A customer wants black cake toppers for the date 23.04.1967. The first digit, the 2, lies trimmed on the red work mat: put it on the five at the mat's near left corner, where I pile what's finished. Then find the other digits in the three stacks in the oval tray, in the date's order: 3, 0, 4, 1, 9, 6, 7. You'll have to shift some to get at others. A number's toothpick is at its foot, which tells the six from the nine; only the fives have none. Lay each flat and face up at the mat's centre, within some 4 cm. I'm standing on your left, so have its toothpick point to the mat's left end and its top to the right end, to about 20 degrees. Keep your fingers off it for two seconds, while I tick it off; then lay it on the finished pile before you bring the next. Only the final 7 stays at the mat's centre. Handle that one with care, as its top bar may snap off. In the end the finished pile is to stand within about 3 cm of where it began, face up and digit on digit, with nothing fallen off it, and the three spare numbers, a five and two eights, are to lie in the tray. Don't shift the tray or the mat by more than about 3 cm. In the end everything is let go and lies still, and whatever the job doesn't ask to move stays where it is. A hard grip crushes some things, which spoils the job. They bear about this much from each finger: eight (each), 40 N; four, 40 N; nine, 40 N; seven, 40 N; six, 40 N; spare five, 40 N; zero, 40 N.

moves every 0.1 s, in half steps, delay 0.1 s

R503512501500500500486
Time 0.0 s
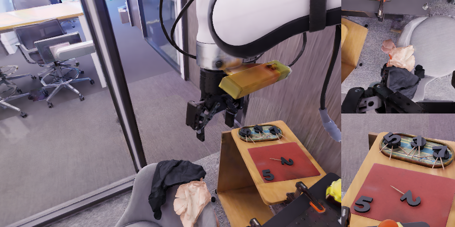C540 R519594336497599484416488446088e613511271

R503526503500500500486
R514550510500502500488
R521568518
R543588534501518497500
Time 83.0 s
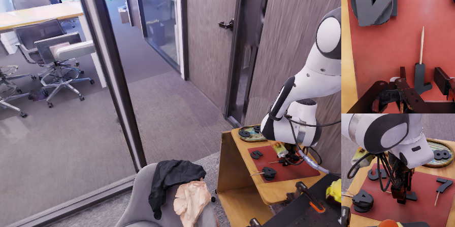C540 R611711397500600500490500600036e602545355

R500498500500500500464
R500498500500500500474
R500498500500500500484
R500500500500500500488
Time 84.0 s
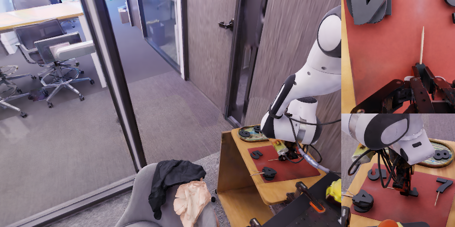C540 R610705399501600502489498599013e599540351

R407414414494502502490
R385426394494504502490
R386456389494506500490
R398480394494506500490
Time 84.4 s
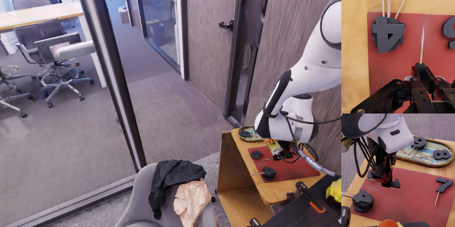C540 R596698390500600501488499599013e593534345

R430504420497506499490
R460520446499506498490
R487524469499508498490
R500528483499508498490
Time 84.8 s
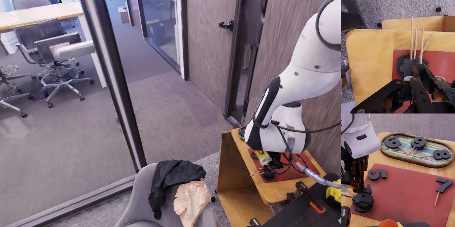C540 R586699381500600500487500599013e588532342

R505522490499508498490
R504514494500508500490
R499508498500506500490
R498504501
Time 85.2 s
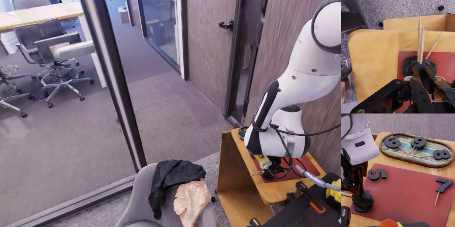C540 R587702379500600500488500599013e588534344

R496502501
R496502501
hold
hold
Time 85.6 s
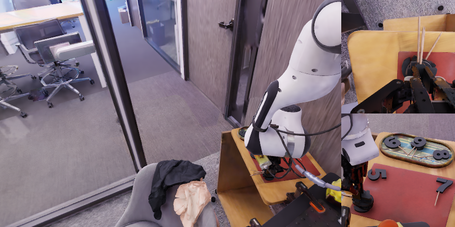C540 R586702380500600500490500599013e588534344

hold
hold
hold
hold
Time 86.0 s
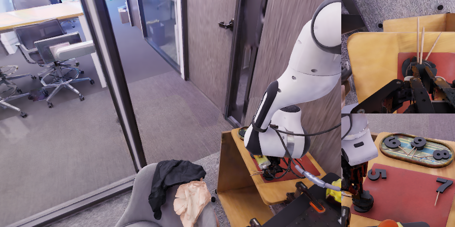C540 R586702380500600500491500600013e588534344

hold
hold
hold
hold
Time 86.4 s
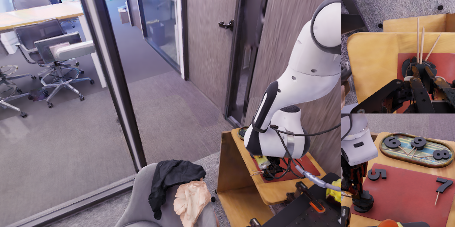C540 R586702380500600500490500600013e588534344

R502500499500500500540
R502500499500500500540
R503488503500500500540
R504476505500500500540
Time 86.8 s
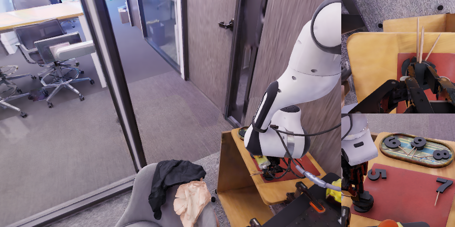C540 R586702380500600500490500600033e588534344

R509466533500492500540
R511458557500482500534
R512456591498460501525
R515460616496438501515
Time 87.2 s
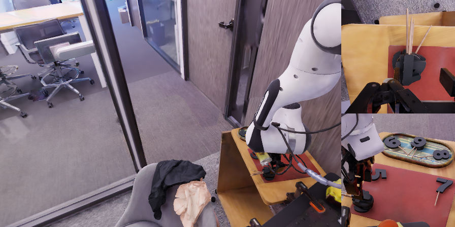C540 R589700387501600502484498599071e588534344

R521468639494416502506
R528478655494400502500
R534494666494392500500
R540512670494388500500
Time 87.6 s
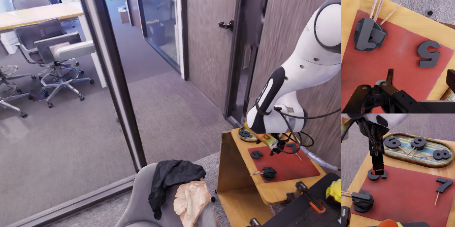C540 R593694413501600503437498577077e593537347

R536530672491388499500
R530542672492390501500
R523554664492404501500
R518562657494418502500
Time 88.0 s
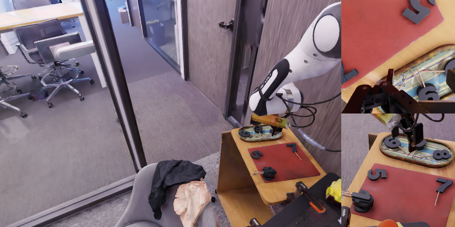C540 R600697437501600502407500537077e600548356

R508568620494446502500
R501568589494466502500
R492560551494480502500
R486550528494486502500
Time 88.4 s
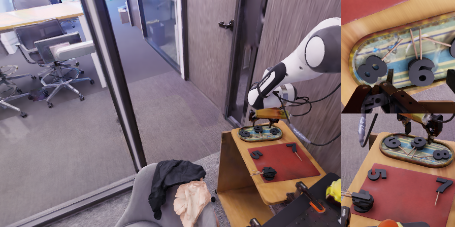C540 R603705450501600502403500523077e603559362

R486530513494490502500
R486512507494492502500
R489500504494492502500
R488494502494492502500
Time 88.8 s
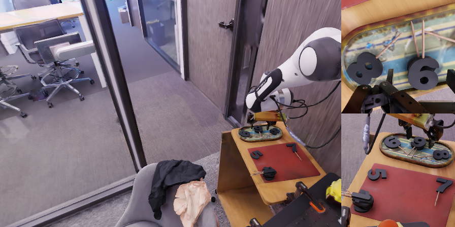C540 R602710452501600503402500522077e603564364

R489494498494492502500
R488496496494492500500
R490496497494494502500
R493498498
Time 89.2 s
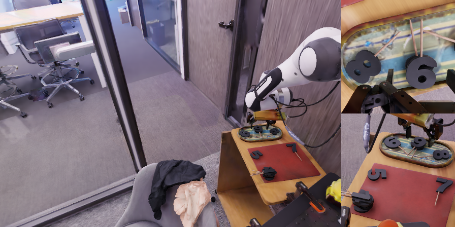C540 R601709451500600500402500519077e603565365

R496500499
hold
hold
hold
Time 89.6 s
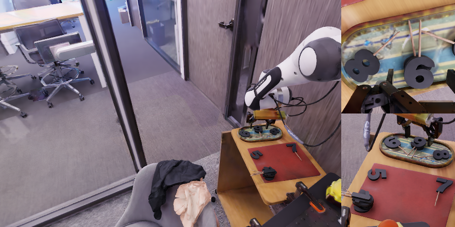C540 R601709451500600499402500518077e603565365

hold
hold
hold
hold
